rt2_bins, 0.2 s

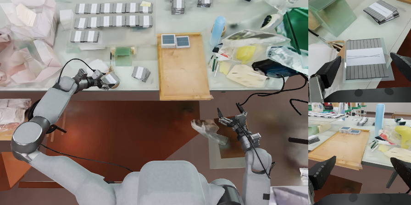R 425 -331 166, 93 25 -29, 26 -96 2, 100. L 634 313 49, 46 -54 -71, -76 -65 1, 90. Camera 64 29 1182, 35 1 -94, 1 -100 -1

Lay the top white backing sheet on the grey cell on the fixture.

0 128 128 128 128 128 128 0 128 128 129 128 128 128 24
